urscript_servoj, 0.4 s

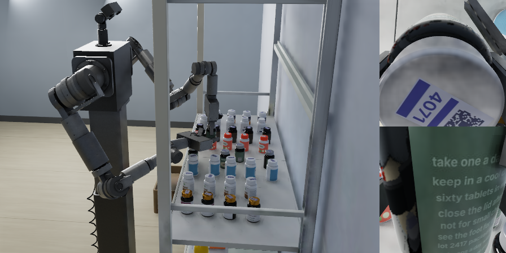R joints 121 -81 -137 -86 41 19 -13, 470 71 138, 63 77 -12, 78 -63 -1, 62. L joints -134 -114 137 -82 -23 127 -75, 468 70 175, -1 0 -100, 20 -98 0, 48. Camera 558 -1776 867, -10 93 -34, 99 10 0
servoj([2.1087, -1.4198, -2.3900, -1.5074, 0.7218, 0.3300, -0.2208]) # right
rq_move(57) # right
servoj([-2.3344, -1.9872, 2.3900, -1.4370, -0.4022, 2.2082, -1.3085]) # left
rq_move(102) # left

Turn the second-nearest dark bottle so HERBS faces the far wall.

servoj([2.0851, -1.4057, -2.3754, -1.5406, 0.7032, 0.3391, -0.2106]) # right
rq_move(40) # right
servoj([-2.3344, -1.9860, 2.3900, -1.4380, -0.4022, 2.2082, -1.3086]) # left
rq_move(143) # left
